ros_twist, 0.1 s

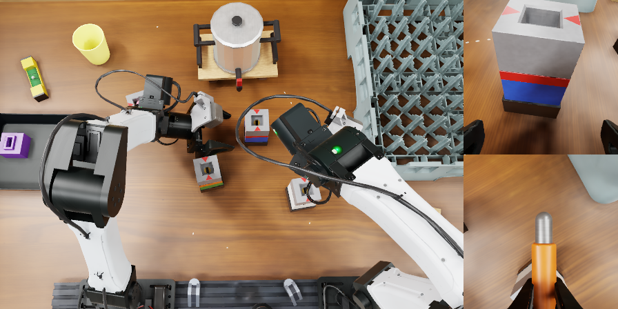R 244 -148 166, 29 -21 -93, -52 -85 3, 15. L 358 38 52, 2 -91 -41, -99 -8 11, 81. Camera 33 24 898, 30 0 -95, -1 -100 -1

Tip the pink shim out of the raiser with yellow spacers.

right_twist: {linear: {x: -0.117, y: -0.231, z: 0.001}, angular: {x: 0.01, y: -0.06, z: -1.01}}
right_gripper: {position: 0.000}
left_twist: {linear: {x: -0.009, y: 0.005, z: -0.003}, angular: {x: -0.01, y: -0.01, z: -0.03}}
left_gripper: {position: 0.082}
